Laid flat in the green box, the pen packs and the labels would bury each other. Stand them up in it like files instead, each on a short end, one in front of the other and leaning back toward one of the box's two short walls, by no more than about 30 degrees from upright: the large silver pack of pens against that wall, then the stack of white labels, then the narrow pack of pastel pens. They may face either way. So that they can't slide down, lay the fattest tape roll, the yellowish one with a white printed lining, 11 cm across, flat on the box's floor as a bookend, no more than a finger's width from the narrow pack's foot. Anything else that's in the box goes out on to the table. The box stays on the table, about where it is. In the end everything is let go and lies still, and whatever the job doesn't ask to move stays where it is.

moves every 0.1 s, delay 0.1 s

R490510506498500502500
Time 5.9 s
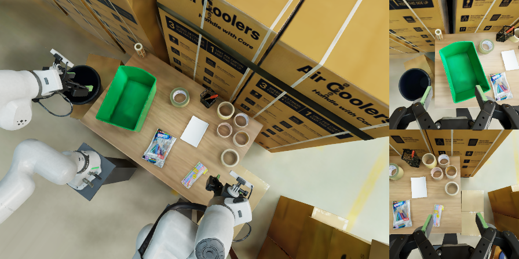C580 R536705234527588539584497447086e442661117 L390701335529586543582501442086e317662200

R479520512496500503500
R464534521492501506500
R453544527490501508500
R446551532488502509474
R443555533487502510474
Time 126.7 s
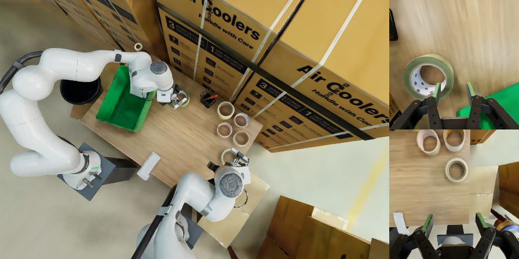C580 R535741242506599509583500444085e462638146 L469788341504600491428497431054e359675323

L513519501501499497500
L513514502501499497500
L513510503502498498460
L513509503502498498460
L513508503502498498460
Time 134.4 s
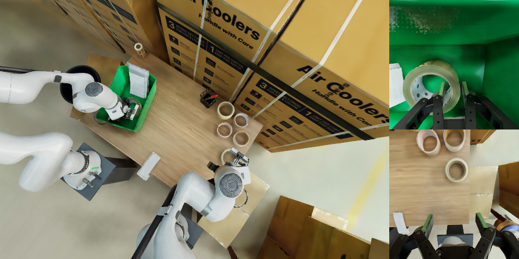C580 R535741242506599509583500444085e462638146 L407792323511599496467499405034e311658295

L498501502
hold
hold
hold
L500491499
L500482499
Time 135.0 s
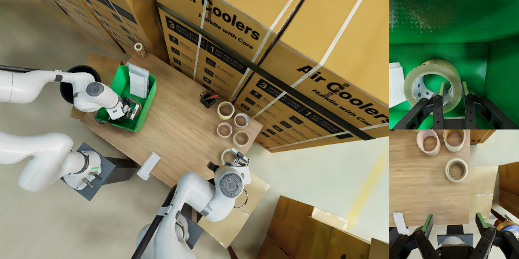C580 R535741242506599509583500444085e462638146 L406792324509600497467500406034e312657295

L500465500
L499452499
L497437499
L498426498497501500500
L506422495498502499500
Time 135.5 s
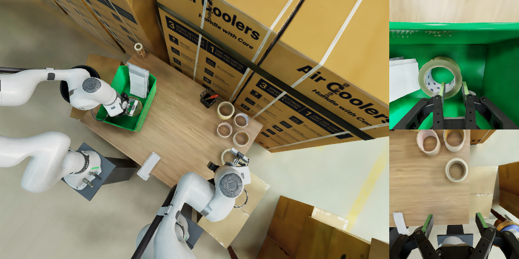C580 R535741242506599509583500444085e462638146 L408779327509600500469503405034e309655288

L514420493499502497500
L531430484501503496500
L543440476504503496500
L555455464507503496500
L563465456509502496500
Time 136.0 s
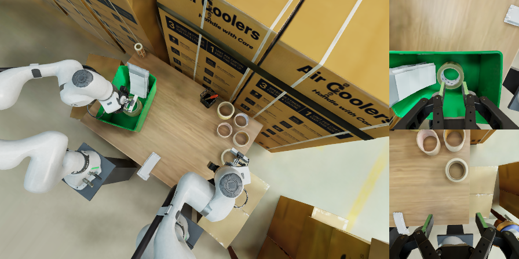C580 R535741242506599509583500444085e462638146 L419754325514599506467510406034e303656281

L567474447512501495526
L568480444514501494526
L560489438518500494523
L552496433519500494515e552462471
L537506426521500494506e547465463
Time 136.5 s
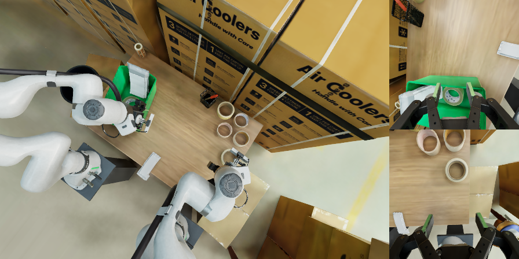C580 R535741242506599509583500444085e462638146 L445743305525595521466529410057e315649282

L525514423521500493500
L509523421521500493500
L497528420520500492500
L484533423520500492500
L475536426520500491500
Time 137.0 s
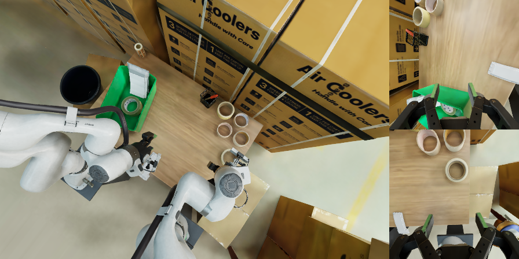C580 R535741242506599509583500444085e462638146 L454749271536582545468556424060e332638269

L466540434521499491500
L461541438522499491500
L457544444523499490500
L455546447524499490500
L453550452526499489500
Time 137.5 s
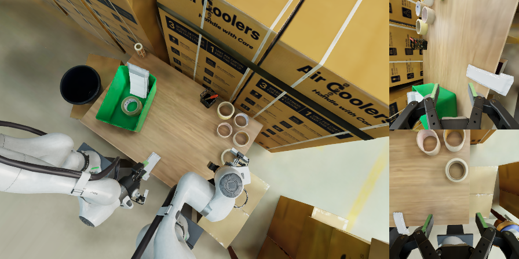C580 R535741242506599509583500444085e462638146 L442763246546566560473574438060e346635256

L453554454527499489500
L457558460530498488500
L459561465532498487500
L468561477533498486500e592595374
L473561488534497486500e577612383
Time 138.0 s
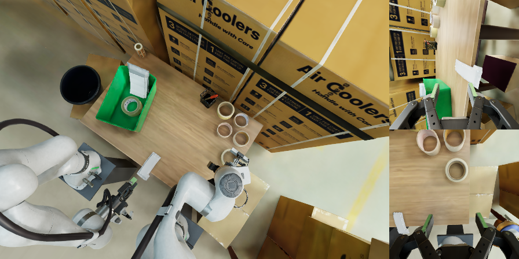C580 R535741242506599509583500444085e462638146 L427779229557537573485592465060e371644224

L483555504531496488500
L491547514527495490500
L500531518520495492500
L507516518514496494500
L507502511508497495500
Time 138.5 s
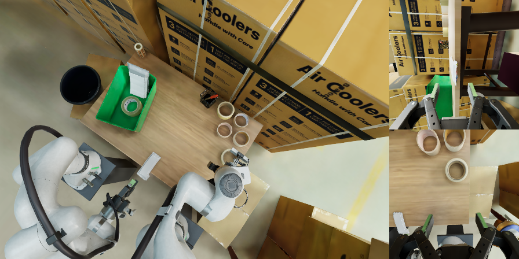C580 R535741242506599509583500444085e462638146 L422798230560507580496600494060e389674194

L505493504505498497500
L502489500504499498500
L500487499503499498500
L499488500503499499500
L499488500503499499500
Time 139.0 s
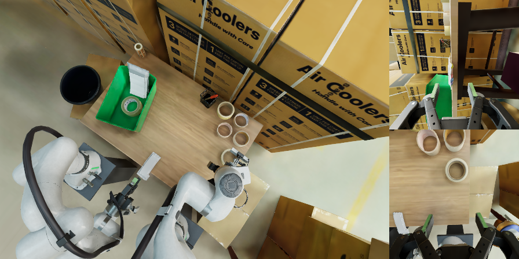C580 R535741242506599509583500444085e462638146 L424801232559503581499600497060e392680192

L498490500
L497492500
L497495500
L497497501
L497498502
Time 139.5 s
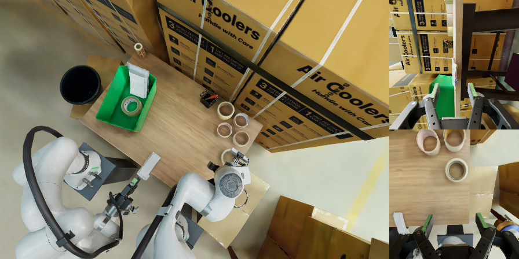C580 R535741242506599509583500444085e462638146 L424798231560500580501600500060e392680192

L498498502
L499499502
hold
hold
hold
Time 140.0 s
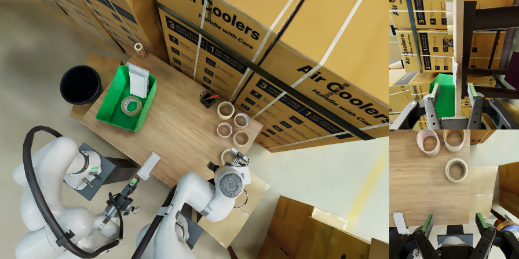C580 R535741242506599509583500444085e462638146 L424798232558500581500600500060e392680192

hold
hold
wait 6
L504500503500500500490
L508501507500500500490
L513501514500500500493
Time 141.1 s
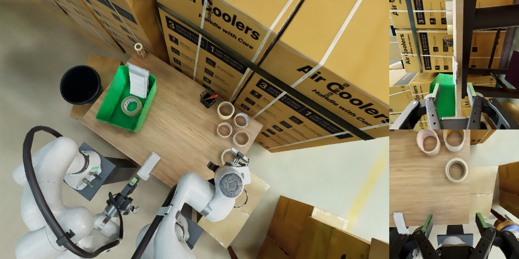C580 R535741242506599509583500444085e462638146 L423798232558500581500600500053e392679193

L518502519
L520503520
L520505519
L516505514
L512505509
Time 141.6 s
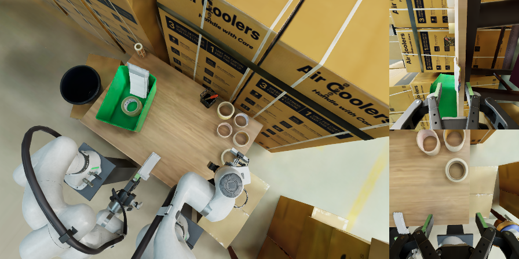C580 R535741242506599509583500444085e462638146 L428797238557498582500600502050e394679194

L508505504
L507505501
L506506500497501501460
L506506500498501501460
L505504500498501500460
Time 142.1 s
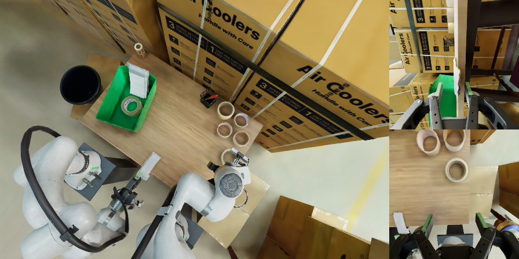C580 R535741242506599509583500444085e462638146 L429798240557499582500600501042e395679195

L503502501499501500463
L502501501499500500471
L500501501500500500480
L500500500500500500489
hold
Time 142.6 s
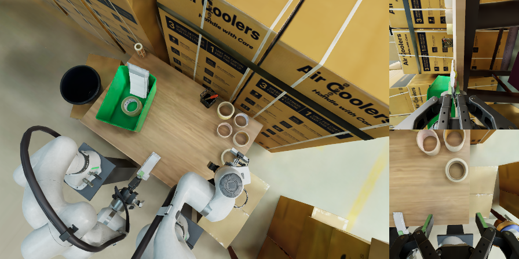C580 R535741242506599509583500444085e462638146 L430798240557500582500600500004e395678196

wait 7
L500499500
L500494500
L500489500
L500481500
L500474499
L499471499
L499471499
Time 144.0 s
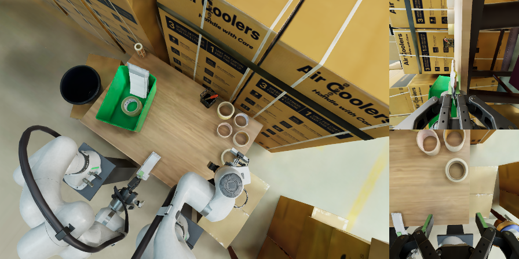C580 R535741242506599509583500444085e462638146 L431795240558500582500600499004e394676197

L498477500
L497484500
L497490501
L497494501
L497496501
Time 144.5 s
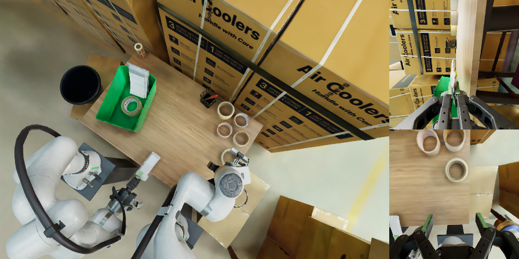C580 R535741242506599509583500444085e462638146 L431789240559501581500600499004e392670199

L497497500
L497496500
L498496500
L498496500
L499497500
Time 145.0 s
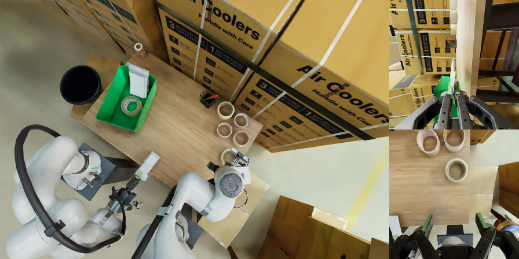C580 R535741242506599509583500444085e462638146 L430789240558501581499600499004e392669200

L500498499
hold
hold
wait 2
L508488502498500501497
L515475505495499502497
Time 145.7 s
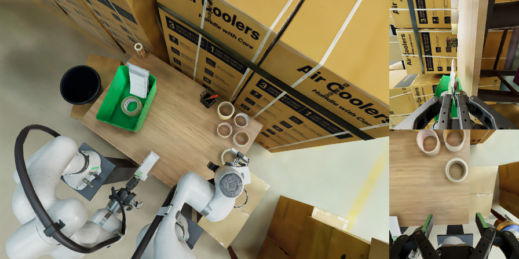C580 R535741242506599509583500444085e462638146 L430788240557500582499600500004e391668201

L525455510491499504497
L532439516487499506497
L534430522482500508497
L531425527479500510497
L525423533477501511497
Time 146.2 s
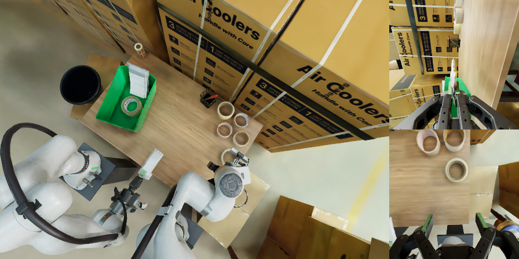C580 R535741242506599509583500444085e462638146 L440772243553509584495600492004e384652217

L519424535475502511497
L513426537472502511497
L509426537470503510497
L504428539468503509497
L499430540467502509497
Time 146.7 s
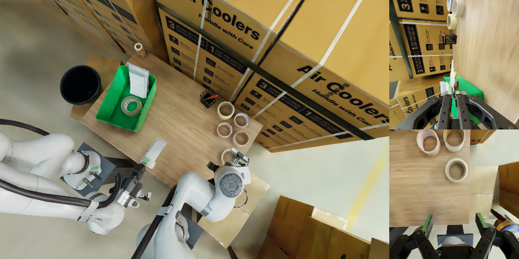C580 R535741242506599509583500444085e462638146 L447748258544539581480592467004e351635250

L492436543465502509497e375543578
L487443545465502510497e393550564
L481455550464502511497
L480462553464502512497
L481469558464501513497
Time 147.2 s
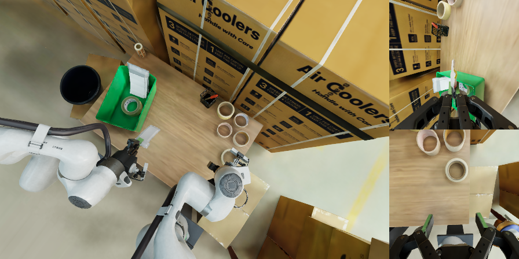C580 R535741242506599509583500444085e462638146 L443724278531573561471568433004e314646275

L480473564465500514497
L478481570467499515497
L478488573469498515497e507502515
L478498576471498515497e518492512
L479504578473497515497
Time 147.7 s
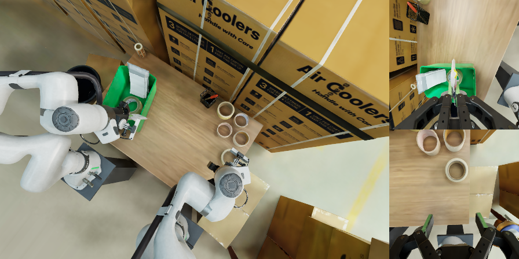C580 R535741242506599509583500444085e462638146 L432716303517596522463527411004e302658285

L481514580476496515497
L483520582479496515497
L487528581482496515497
L489532580484497515497
L492536576487497514497
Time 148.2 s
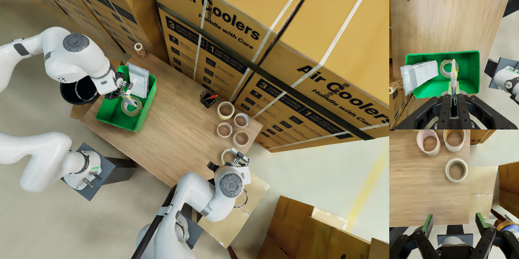C580 R535741242506599509583500444085e462638146 L421724330504599489463492407004e308657291

L494537574490497513497e565486529
L496537564493497511497e557492527
L497537557496497509497
L499536544499498508497
L501536535501498506497
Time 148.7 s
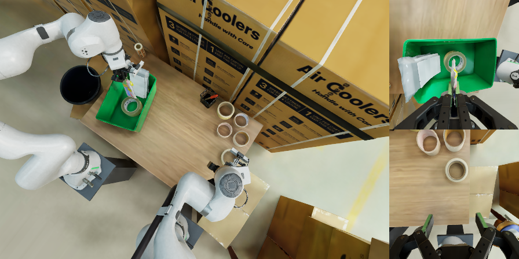C580 R535741242506599509583500444085e462638146 L418741351495596473466473410004e323657302

L502533528503498505497
L504530525505498503497
L505519522506499502497
L505511520506499501497
L505505519506499501497
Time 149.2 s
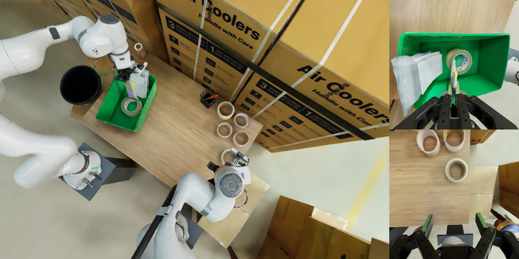C580 R535741242506599509583500444085e462638146 L417752355492595470467469411004e328660308

L505502519506498501497
L505502518506498501497
L505502518506498501497
L505501515505498501497
L503500510504498501497
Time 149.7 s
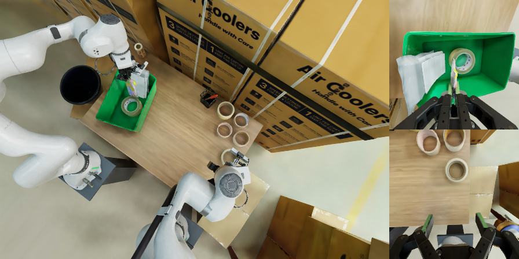C580 R535741242506599509583500444085e462638146 L417753357492596472467471410004e328660308

L502500506502498502497
L500499502
hold
L498499499
L497499499
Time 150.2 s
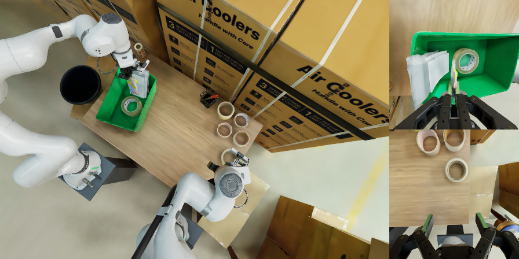C580 R535741242506599509583500444085e462638146 L419753360492596475468473409004e330660309

L497499499
L497499499
L497499499
L497499499
L498499498
L498500498
